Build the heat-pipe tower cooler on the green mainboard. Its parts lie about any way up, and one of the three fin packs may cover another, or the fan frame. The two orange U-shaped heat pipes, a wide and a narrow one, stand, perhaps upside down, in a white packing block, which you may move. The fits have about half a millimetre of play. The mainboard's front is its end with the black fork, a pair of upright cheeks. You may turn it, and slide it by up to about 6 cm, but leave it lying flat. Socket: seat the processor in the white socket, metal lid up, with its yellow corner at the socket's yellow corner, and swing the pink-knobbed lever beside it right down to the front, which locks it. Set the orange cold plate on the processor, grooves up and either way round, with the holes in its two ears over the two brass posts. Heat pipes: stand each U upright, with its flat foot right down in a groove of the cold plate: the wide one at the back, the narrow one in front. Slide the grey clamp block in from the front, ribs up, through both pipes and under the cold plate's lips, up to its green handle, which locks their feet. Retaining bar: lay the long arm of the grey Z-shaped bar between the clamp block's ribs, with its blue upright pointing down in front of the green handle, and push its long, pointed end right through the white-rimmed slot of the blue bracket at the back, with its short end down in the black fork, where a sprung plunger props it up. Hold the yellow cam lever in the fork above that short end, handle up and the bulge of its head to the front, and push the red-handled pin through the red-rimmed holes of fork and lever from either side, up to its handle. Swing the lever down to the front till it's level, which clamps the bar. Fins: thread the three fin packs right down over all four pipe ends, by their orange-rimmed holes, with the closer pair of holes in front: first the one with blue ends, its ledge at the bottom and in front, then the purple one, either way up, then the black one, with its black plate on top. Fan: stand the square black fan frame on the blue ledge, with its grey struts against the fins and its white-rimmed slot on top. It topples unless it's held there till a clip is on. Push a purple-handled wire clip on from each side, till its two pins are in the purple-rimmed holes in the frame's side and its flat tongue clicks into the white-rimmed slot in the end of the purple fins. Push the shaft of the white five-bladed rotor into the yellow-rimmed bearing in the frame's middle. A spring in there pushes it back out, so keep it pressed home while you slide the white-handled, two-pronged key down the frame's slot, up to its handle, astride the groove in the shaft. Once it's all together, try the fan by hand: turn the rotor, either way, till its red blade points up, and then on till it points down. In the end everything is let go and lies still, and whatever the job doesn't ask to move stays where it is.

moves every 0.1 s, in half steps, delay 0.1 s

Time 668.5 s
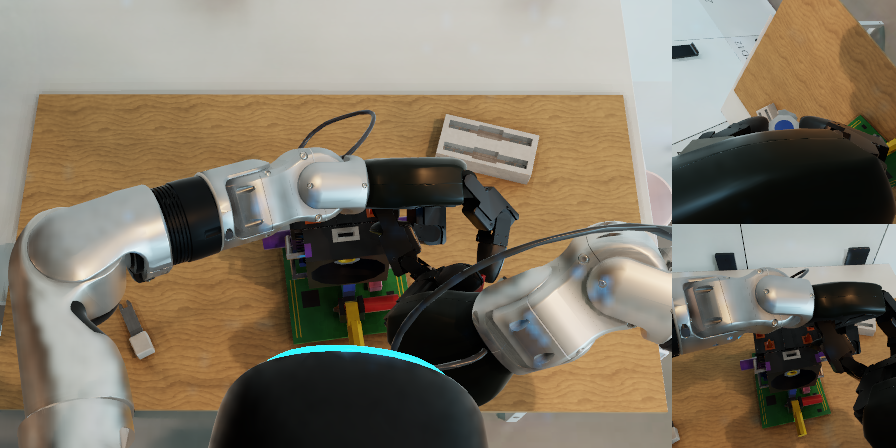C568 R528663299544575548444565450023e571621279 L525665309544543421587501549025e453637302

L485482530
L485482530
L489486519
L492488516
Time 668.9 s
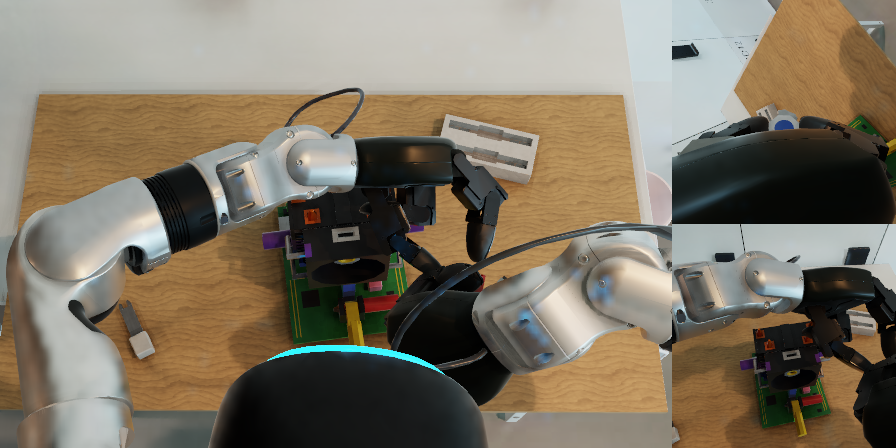C568 R528663299544575548444565450023e571621279 L522663313544543421587502550025e453636302

L493488513
L492488516
L493488513
L494488515
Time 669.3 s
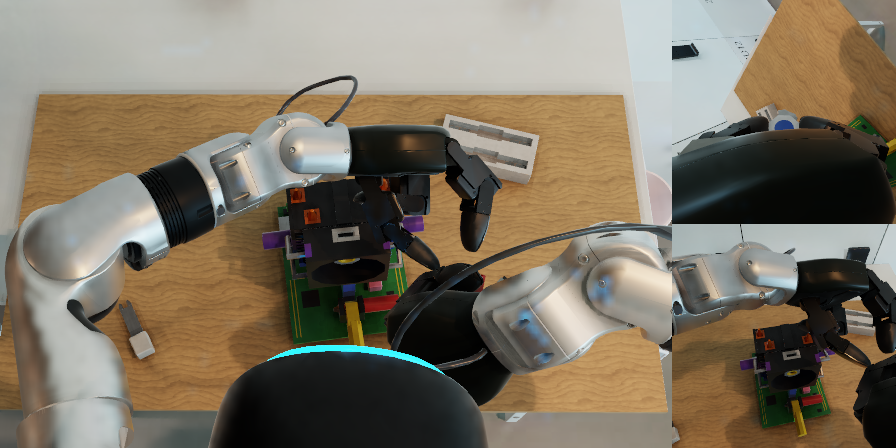C568 R528663299544575548444565450023e571621279 L521662315544542421587502549025e453636302

L494488515
L494490512
L499492506
L501494502
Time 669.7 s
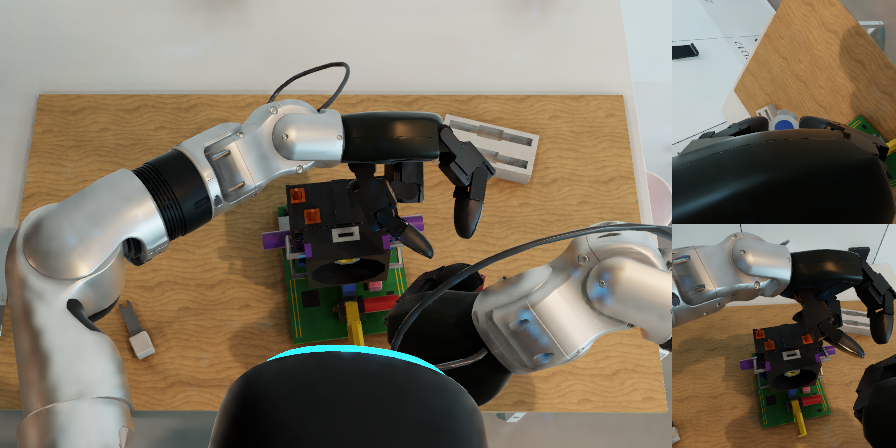C568 R528663299544575548444565450023e571621279 L520661317544543421587502550025e453636302

L501494502
L501494502
L501494502
L500496500
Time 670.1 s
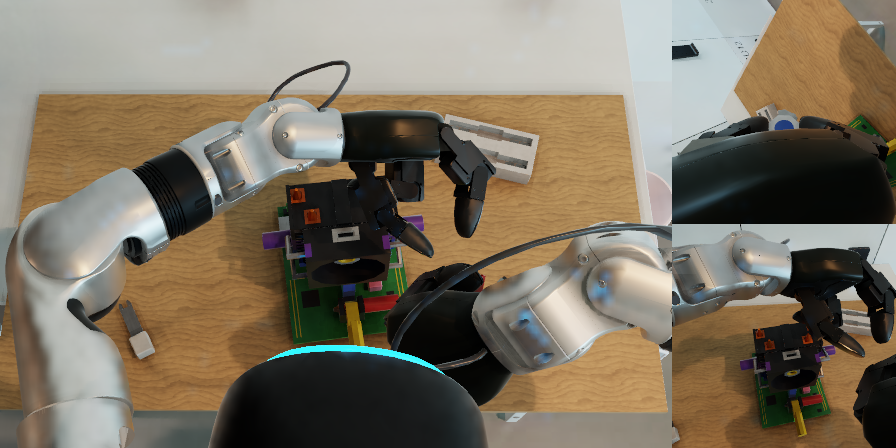C568 R528663299544576548444565450023e571621279 L520661317544542421587501550025e453636302

hold
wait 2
L494494512
L487488523
L479492519510504513500
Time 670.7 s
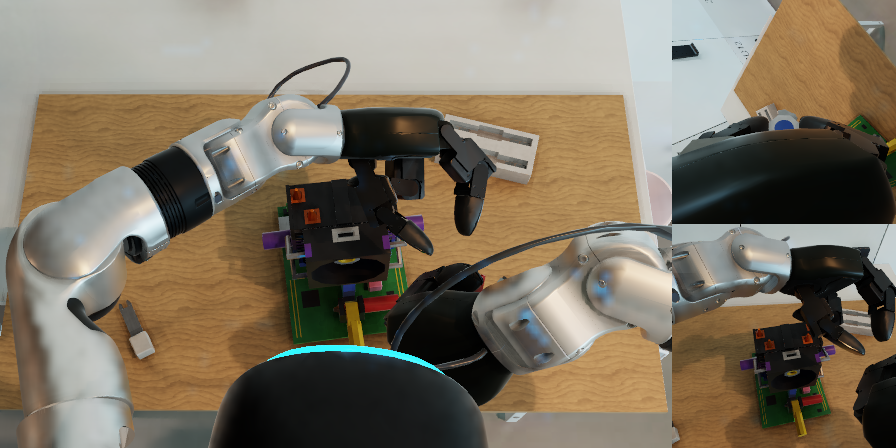C568 R528663299544576548444565450023e571621279 L519660318544543421587501549025e453634302

L475500507522510524500
L474514490528514532524
L474528480527514537524
L477532475529514536520
